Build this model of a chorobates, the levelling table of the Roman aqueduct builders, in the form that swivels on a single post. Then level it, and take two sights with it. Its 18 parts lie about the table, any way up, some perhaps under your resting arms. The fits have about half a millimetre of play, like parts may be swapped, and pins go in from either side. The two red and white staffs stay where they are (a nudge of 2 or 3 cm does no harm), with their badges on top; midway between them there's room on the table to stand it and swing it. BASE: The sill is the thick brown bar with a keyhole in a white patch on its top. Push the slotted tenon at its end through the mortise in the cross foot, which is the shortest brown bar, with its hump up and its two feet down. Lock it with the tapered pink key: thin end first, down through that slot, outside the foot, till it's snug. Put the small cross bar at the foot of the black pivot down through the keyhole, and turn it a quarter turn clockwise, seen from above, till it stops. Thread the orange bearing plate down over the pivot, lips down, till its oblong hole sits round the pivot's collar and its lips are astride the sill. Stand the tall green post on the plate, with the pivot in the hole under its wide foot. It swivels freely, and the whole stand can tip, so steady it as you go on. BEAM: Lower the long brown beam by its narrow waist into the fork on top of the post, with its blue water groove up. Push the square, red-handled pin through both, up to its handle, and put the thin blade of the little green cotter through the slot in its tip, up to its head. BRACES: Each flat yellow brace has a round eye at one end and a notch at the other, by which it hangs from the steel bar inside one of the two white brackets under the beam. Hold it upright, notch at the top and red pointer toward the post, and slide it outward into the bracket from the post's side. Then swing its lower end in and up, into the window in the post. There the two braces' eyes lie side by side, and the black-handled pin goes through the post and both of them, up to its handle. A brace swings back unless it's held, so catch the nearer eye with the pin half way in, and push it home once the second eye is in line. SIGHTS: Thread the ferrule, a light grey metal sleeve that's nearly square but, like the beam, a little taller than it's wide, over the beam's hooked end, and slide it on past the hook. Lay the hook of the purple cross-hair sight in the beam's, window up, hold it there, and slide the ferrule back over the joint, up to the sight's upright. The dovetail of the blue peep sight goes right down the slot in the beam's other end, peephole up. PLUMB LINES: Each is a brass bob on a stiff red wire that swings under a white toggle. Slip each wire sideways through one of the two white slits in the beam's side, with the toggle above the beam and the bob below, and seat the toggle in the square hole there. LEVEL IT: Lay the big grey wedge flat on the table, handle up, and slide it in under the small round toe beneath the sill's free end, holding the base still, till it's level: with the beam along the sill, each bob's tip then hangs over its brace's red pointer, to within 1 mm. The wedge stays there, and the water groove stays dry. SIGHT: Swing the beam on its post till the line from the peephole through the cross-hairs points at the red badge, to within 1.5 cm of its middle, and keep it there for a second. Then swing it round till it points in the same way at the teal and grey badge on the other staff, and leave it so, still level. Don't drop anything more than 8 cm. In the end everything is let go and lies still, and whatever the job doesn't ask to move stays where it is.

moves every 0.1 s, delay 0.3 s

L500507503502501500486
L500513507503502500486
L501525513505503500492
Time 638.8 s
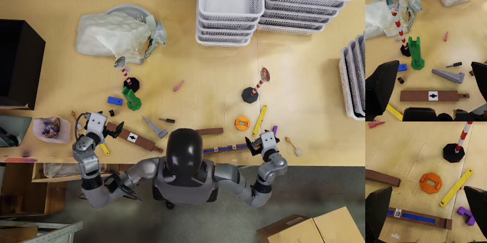C578 R579790308471560575594503534082e576786244 L442750314536556574590499457082e435743245

L501534518506504499500
L502542519506506500500
L502547518506507501500
L502551516505509503500
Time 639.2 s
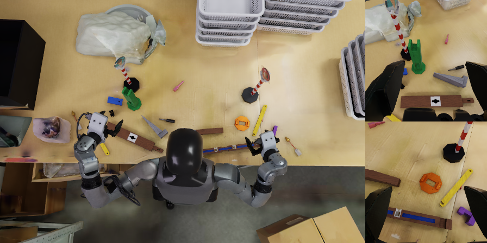C578 R579790308471560575594503534082e576786244 L442754316539551577589500455069e434748245

L504551514506511503500
L506553511504513505500
L507553508504514505500
L509556504504518507500
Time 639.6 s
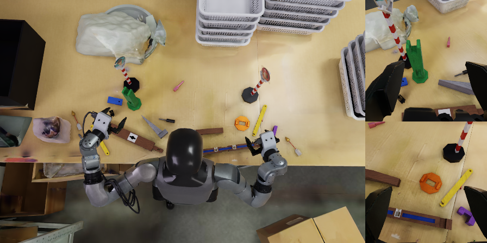C578 R579790308471560575594503534082e576786244 L442769323545543578585505448069e431760245

L508559501504521508500
L509559495501525510500
L509559491499527512500
L509554486497529513500
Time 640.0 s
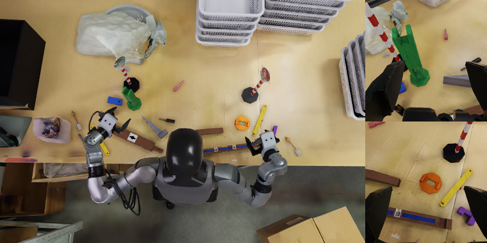C578 R579790308471560575594503534082e576786244 L444786326556540572575513435069e431769248

L510551482496531513500
L509544478493532512500
L509539475492533512500
L507530475492531511500
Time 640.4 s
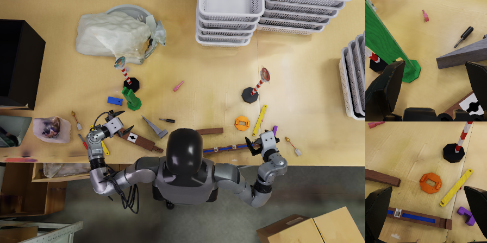C578 R579790308471560575594503534082e576786244 L446805324570549553549521416069e430777255

L506524475492529510500e496495524
L504518477492527509500e495491522
L504514479492525507500
L505510482493522504500
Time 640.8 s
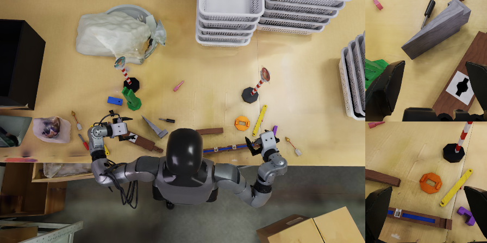C578 R579790308471560575594503534082e576786244 L449818317576561520512518402069e430781264

L503508482493521505500
L501505485494518505500
L502502488495515503500
L503501491496511501500
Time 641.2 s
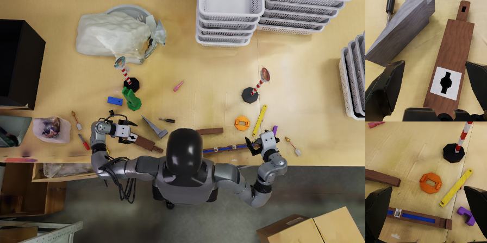C578 R579790308471560575594503534082e576786244 L451823310573568493483509402069e429779271

L502500493497509501500
L501500494498507501500
L501499496498506501500
L500498499499503501500
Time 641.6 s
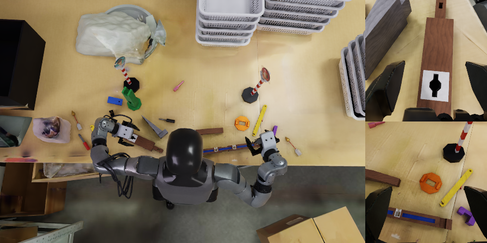C578 R579790308471560575594503534082e576786244 L452825306568570476465501406069e428776276

L500497501
L500497502
L500497502
L500497502
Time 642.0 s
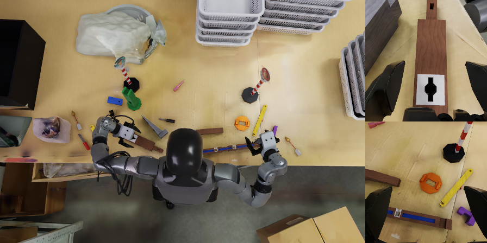C578 R579790308471560575594503534082e576786244 L452825304565570470460498408069e428775277

L500497502
L500496503
L500496503
L500496503
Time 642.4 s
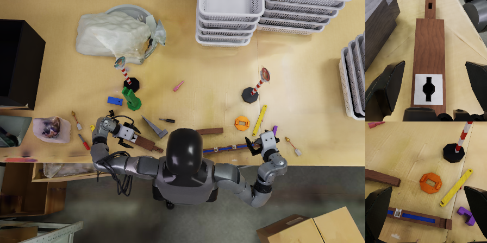C578 R579790308471560575594503534082e576786244 L452825304565570470460497408069e428775277

L500497503
L500497503
L500497503
L501497503
L505503503503501500500
L509509503504502501500
L511514501503502501500
L511516500503502501500
L508514501e501501506
L505511501e501499507
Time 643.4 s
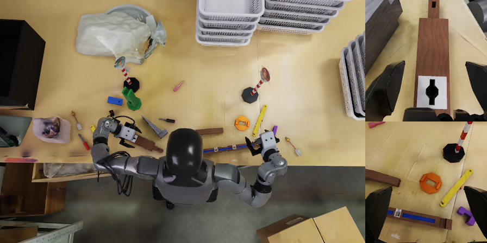C578 R579790308471560575594503534082e576786244 L453828304565571471461499408069e428776277

L502508499
L502507498
L502503500
L501500502
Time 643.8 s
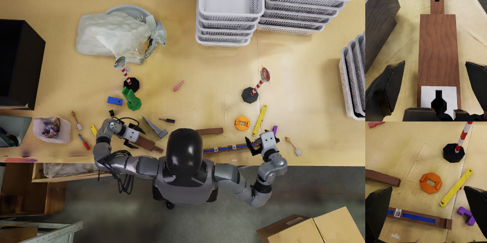C578 R579790308471560575594503534082e576786244 L456833304564572472459501409069e429777279

L500498502
L500498502
L500498502
L500498502
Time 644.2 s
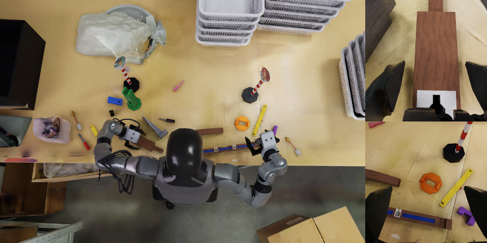C578 R579790308471560575594503534082e576786244 L457834303564572472459500409068e429778279

L500498502
L500498502
L499498502
L499498502
L499498502
L500498502
L500498502
L500498502501501500460
L500498502501501500460
L500498502501501500460
L500498502501501500460
L500498502501501500460
L500498502500501500460
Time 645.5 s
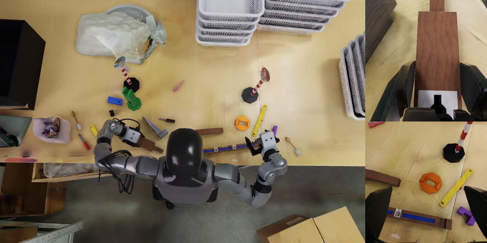C578 R579790308471560575594503534082e576786244 L457834303564572472460501409044e429778279

L500498502
L500499502
L501499502
L501499502
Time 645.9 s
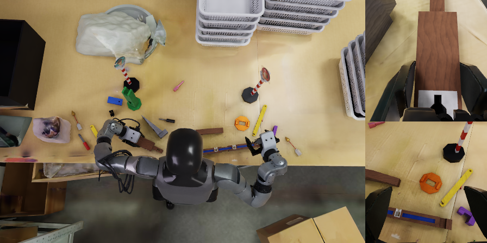C578 R579790308471560575594503534082e576786244 L456834303564572471459500409044e429778279

L501499501
L500499501
L500499502
L500499502
L501499501
L501498501
L501498502
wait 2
L500493502
L500487502
L503478501
L506471503
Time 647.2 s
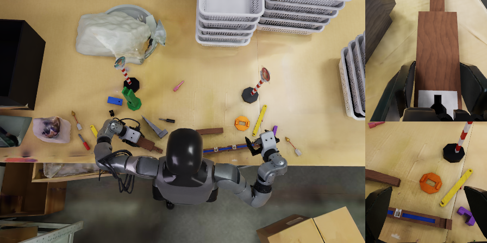C578 R579790308471560575594503534082e576786244 L456834303563572471459500409044e429777279

L514468501
L522468501503499498490
L532467501502499497490
L538465503502499496490
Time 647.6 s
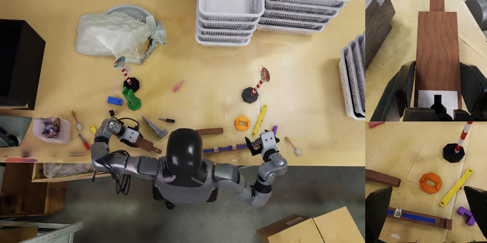C578 R579790308471560575594503534082e576786244 L456828302562573470459497409044e428770278

L543465508501497495490
L545466510501496496490
L547471515500493496490
L545475518500492497490
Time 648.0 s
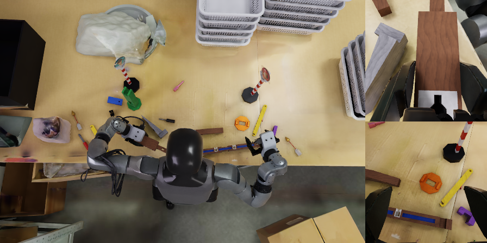C578 R579790308471560575594503534082e576786244 L464817302562573471459498409044e427758279

L541482521499492497490
L536488521499493498490
L532495521498493499490
L528500521498493502490
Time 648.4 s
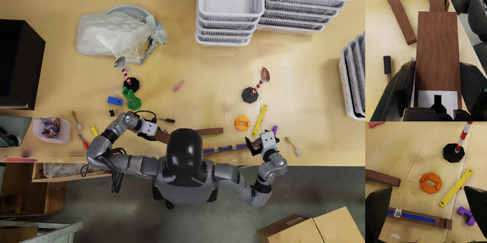C578 R579790308471560575594503534082e576786244 L480807308567571477467501406044e428757281

L532504526498492501490
L535507531499492500490
L537514538499490500490
L536518542500490501490
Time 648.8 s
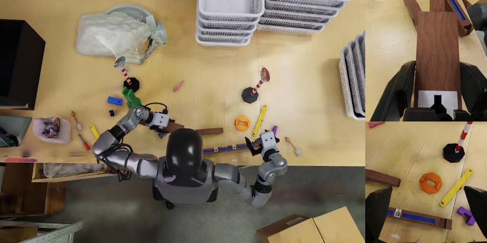C578 R579790308471560575594503534082e576786244 L492805317571568482474501403044e431770289

L536523543500490500490
L533526545501490500490
L529528542502491500490
L527525540504493499490
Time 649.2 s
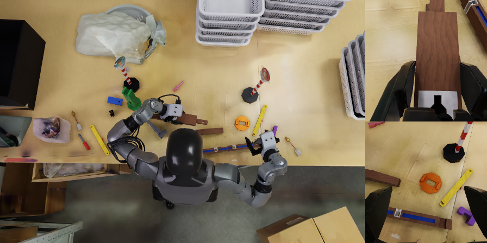C578 R579790308471560575594503534082e576786244 L507809328573566486483497401044e441779301

L522520533504496499490
L518516529504497499490
L514511523504499499490e525505506
L512507518504500498490
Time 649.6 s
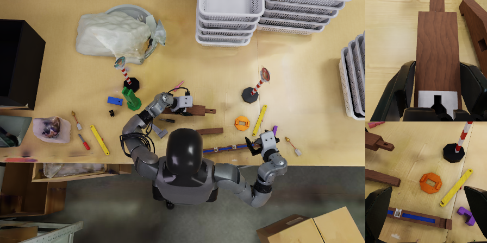C578 R579790308471560575594503534082e576786244 L516822341574567493494495400044e454786308

L510501515505500498490
L509498514505500498490
L510494510504501497490
L512491509504502497490
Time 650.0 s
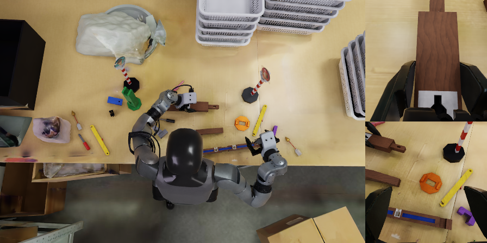C578 R579790308471560575594503534082e576786244 L520829346574568495498495400044e462788309

L509490507504502498490
L510488505504503497490
L509488504504503497490
L509488504504503497490
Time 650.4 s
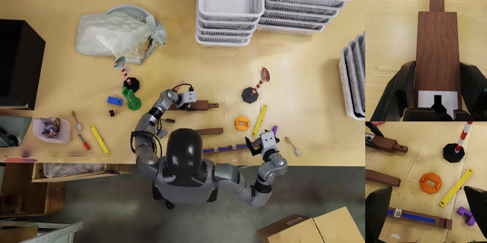C578 R579790308471560575594503534082e576786244 L520832349573568496499495400044e465788310

L509488504504502498490
L509488504504502498490
L509488503504502498490
L510487503504503497490
